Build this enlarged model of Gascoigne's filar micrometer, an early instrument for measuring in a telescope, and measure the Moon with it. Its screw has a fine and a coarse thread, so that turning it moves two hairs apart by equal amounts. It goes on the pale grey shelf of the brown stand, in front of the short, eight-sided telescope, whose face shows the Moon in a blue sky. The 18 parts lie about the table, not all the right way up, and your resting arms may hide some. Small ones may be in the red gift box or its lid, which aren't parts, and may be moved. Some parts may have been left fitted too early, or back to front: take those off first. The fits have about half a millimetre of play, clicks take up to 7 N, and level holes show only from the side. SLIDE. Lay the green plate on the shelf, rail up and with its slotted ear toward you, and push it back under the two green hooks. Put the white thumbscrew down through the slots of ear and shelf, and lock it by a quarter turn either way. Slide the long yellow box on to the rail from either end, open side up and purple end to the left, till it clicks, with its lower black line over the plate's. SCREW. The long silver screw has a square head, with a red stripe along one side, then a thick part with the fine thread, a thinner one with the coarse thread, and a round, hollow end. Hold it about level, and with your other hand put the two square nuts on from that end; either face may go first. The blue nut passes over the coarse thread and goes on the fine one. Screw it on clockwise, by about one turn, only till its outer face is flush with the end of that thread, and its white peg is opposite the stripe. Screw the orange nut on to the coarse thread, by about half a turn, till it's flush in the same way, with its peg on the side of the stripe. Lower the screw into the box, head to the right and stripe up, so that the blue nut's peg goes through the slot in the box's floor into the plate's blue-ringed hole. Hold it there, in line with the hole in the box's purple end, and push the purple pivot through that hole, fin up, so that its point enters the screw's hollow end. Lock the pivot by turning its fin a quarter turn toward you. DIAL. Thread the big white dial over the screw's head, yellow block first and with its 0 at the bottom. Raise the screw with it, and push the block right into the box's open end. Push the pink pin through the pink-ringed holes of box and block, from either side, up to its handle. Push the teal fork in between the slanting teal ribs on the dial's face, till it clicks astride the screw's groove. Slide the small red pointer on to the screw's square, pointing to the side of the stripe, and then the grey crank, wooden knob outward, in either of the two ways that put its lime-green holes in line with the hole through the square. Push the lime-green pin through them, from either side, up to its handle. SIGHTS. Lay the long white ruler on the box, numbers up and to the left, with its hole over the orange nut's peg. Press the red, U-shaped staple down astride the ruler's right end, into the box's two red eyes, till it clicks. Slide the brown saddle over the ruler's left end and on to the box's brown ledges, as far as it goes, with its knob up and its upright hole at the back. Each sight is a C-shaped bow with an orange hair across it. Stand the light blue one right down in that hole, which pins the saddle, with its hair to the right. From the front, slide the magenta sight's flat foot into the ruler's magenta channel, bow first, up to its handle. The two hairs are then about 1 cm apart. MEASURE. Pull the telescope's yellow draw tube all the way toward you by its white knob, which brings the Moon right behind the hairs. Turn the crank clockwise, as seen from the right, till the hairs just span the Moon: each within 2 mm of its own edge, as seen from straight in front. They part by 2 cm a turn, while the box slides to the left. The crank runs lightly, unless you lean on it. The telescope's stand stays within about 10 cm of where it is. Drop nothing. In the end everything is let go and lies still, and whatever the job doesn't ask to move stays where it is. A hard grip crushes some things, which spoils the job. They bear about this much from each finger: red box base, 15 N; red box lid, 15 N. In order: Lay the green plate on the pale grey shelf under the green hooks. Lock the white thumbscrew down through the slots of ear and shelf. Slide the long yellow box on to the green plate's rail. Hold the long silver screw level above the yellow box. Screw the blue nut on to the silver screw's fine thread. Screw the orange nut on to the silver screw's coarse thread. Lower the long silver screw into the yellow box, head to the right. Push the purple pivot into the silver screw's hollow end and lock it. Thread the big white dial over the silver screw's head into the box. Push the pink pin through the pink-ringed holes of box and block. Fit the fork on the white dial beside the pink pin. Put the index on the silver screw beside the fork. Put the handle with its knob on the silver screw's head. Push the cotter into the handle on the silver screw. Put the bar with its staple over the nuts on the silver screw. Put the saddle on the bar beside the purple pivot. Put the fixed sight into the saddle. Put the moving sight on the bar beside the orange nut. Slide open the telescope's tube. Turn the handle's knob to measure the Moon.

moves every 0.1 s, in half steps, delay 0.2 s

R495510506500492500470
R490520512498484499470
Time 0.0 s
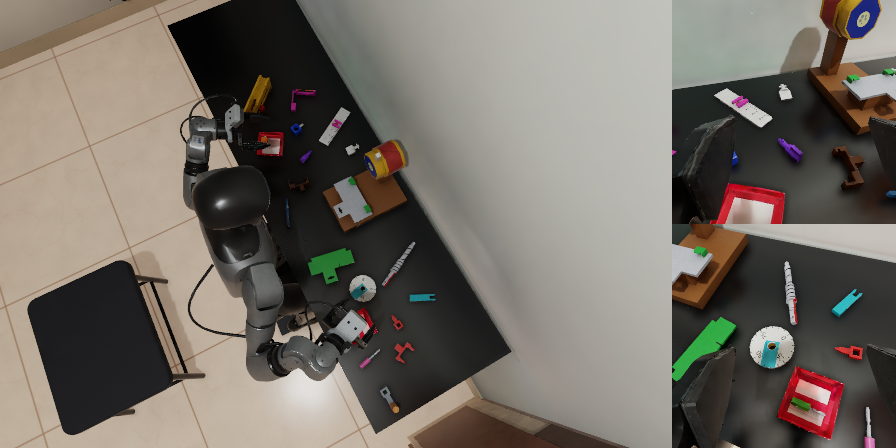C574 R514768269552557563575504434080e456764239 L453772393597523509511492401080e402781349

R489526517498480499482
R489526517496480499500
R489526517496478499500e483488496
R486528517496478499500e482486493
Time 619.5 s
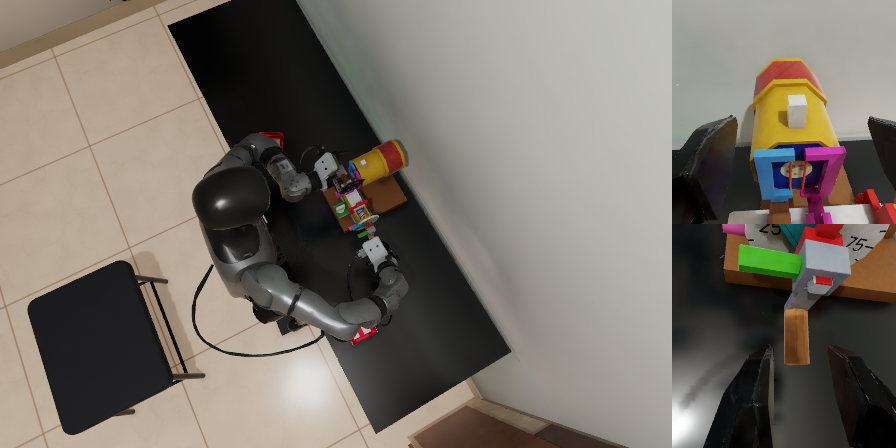C574 R527798319484567572586474543032e506741263 L513761362590515540541499409079e445768379

R497516510 L485514483503504490500e473532483
R497516510 L489508486503504490500
R497514510 L490504490506504489500
R496510507 L492508488502504494500
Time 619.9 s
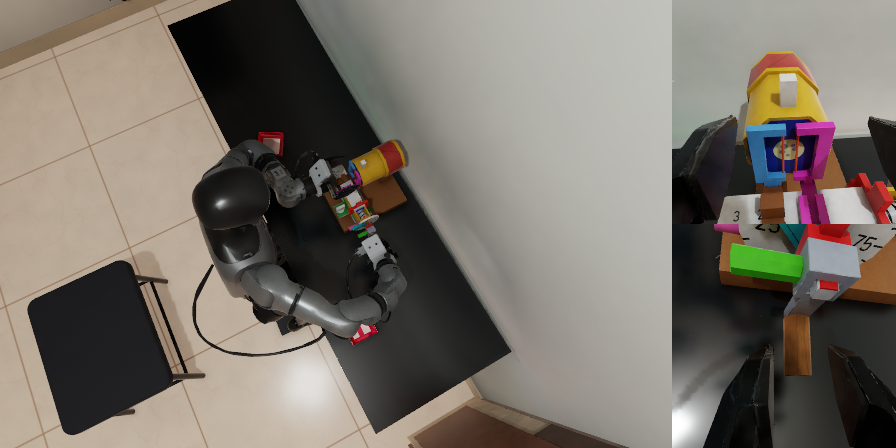C574 R527800321484567572586474543032e506742264 L511763360591510539539499408079e442772377

R497508503 L493510489504502495500
R497506500 L493512489502502494500
R497506500 L493514487501504496500e480520484
R497504500 L493514489501504496500e480520484
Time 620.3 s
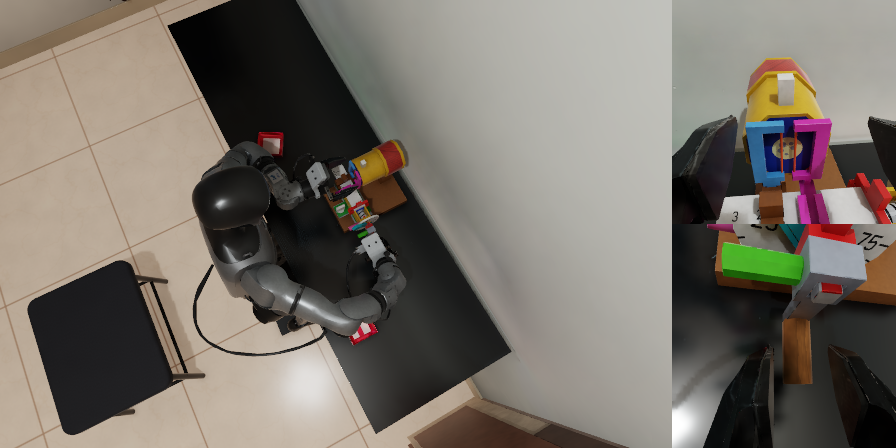C574 R527801322484567572586474543032e506743265 L510763359592504538538499408079e439774376

R497504500 L495510491
R497502500 L495508493504500495500
L495512491503502497500
L493516489503502497500
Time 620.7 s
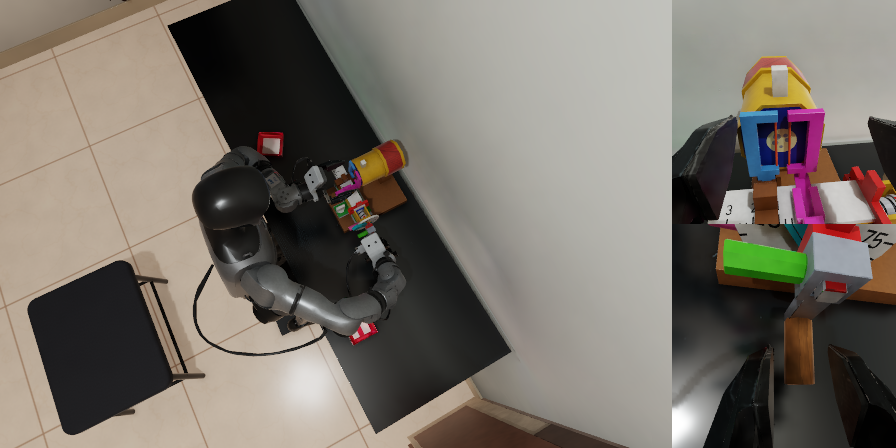C574 R527802322484568572586474544032e506743265 L509765357593500537537499407079e436776374

L493514489501504496500
L493514489
L494514488501504496500
L493514489
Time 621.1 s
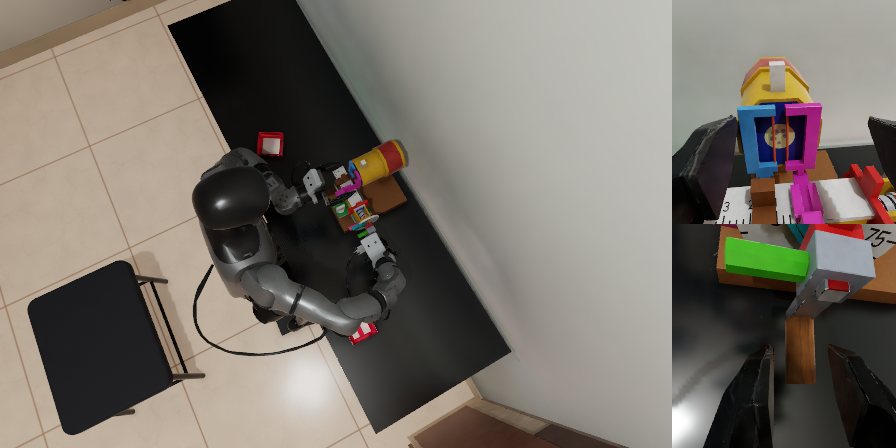C574 R527802322484568572586474544032e506743265 L509766357593497537537499407079e435777374

L493514489503502497500
L495512491
L496512492
L496510492
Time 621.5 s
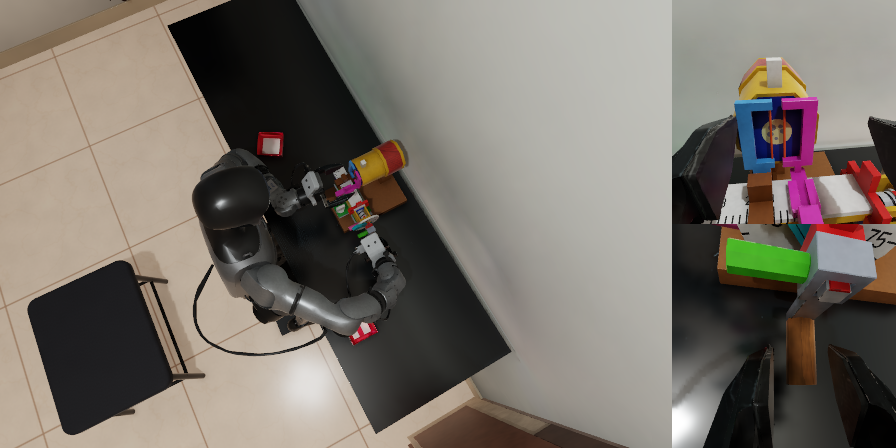C574 R526802322484568572586474544032e506743265 L508767356593494537537500407079e433778373

L496508492
L498508493
L498508493
L497508495
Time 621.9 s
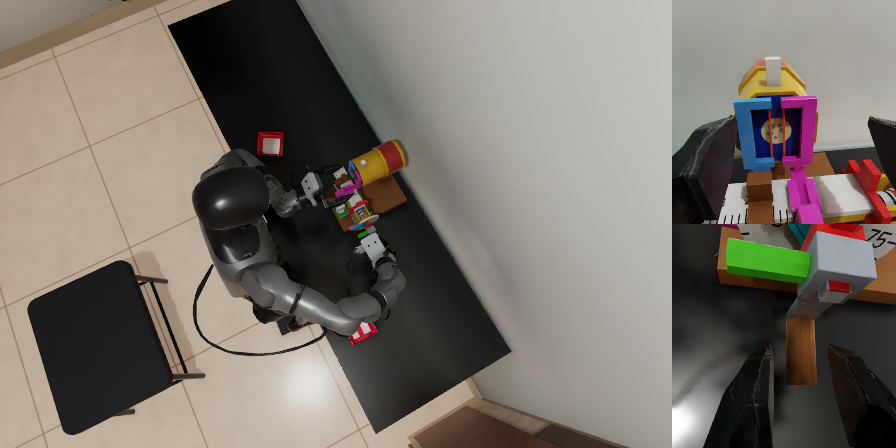C574 R526802322484568572586474544032e506743265 L508767356593493536537500407079e433778373

L498504496
hold
hold
hold
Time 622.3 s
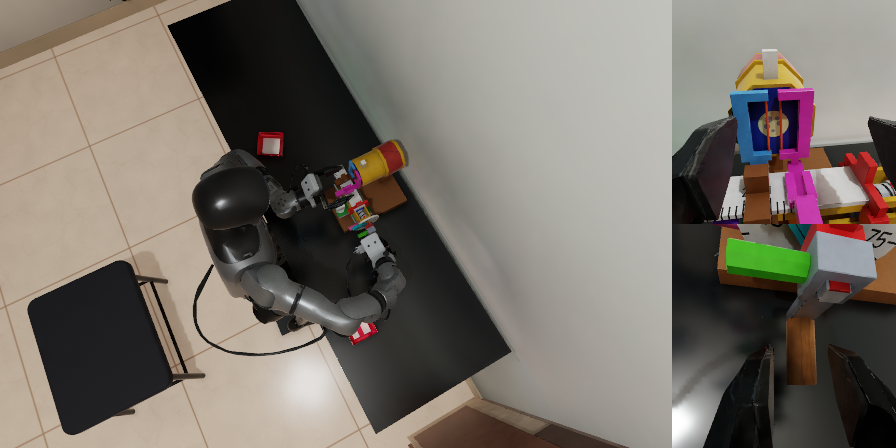C574 R526802322484568572586474544032e506743265 L508768355593495536536500407079e433778373

R500500500500500500468
R500500500500500500468
R500500500500500500482
R500500500500500500484
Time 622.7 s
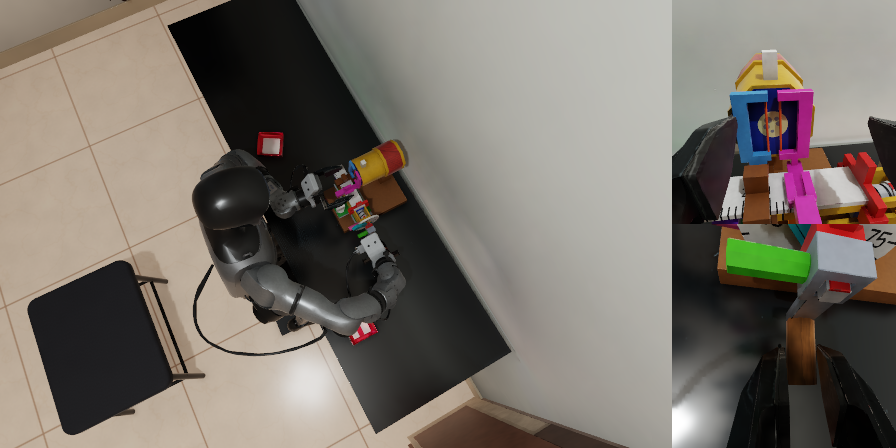C574 R526802322484568572586474544017e506743265 L508768355593494536536500407079e433778373

R500500500500500500484
R500500500500500500484
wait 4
R493500496
R485500493
R476494488
R473490486
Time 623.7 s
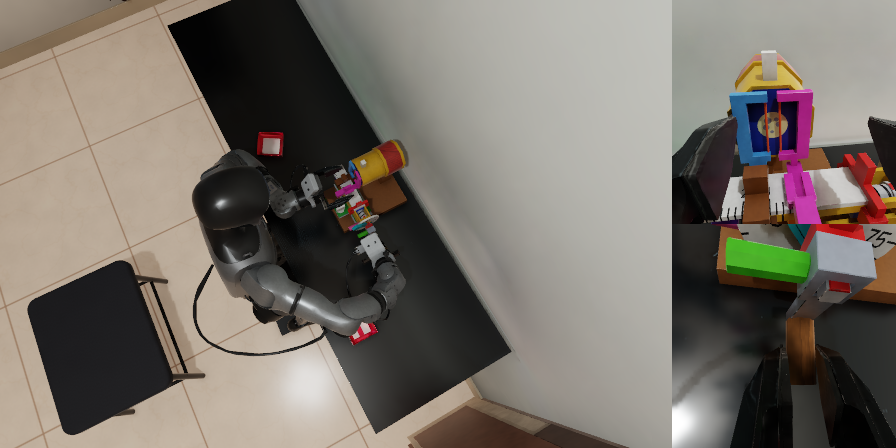C574 R526802322484568572586474544016e506743264 L508768355593494536536500407079e433778373

R475490487
R478484489
R478480489
R479478491
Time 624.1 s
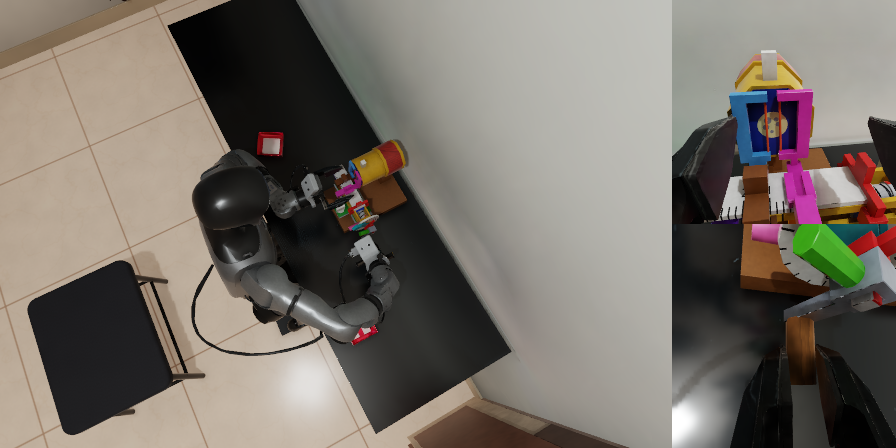C574 R522800319484568571586474544016e505740261 L508768355593494536536500407079e433778373

R484474495
R488472496
R490472497
R493470499
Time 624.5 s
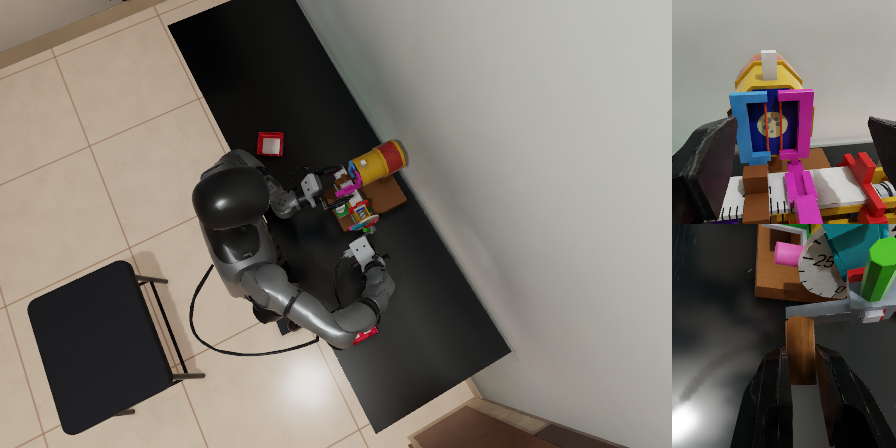C574 R519796318484568571586474544016e503736258 L508768355593494536536500407079e433778373

R497466503
R500466503
R505466507
R510464510
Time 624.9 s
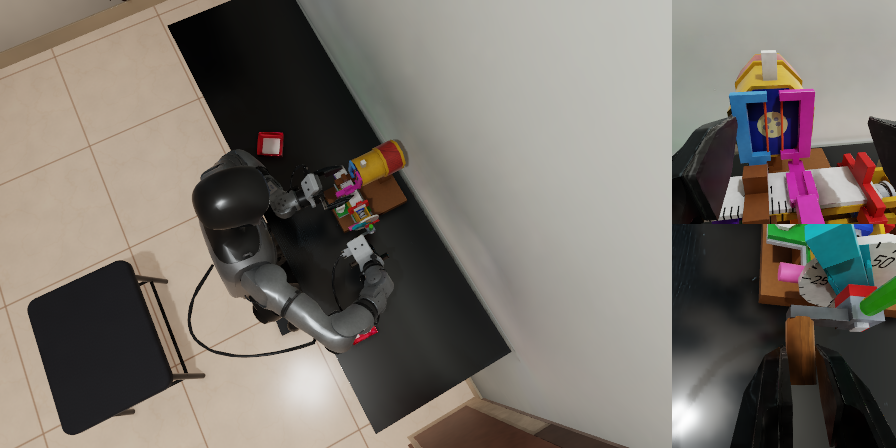C574 R518791317484569570586474545016e502732256 L508768355593494536536500407079e433778373

R512466510
R519468515
R525468517
R523472519
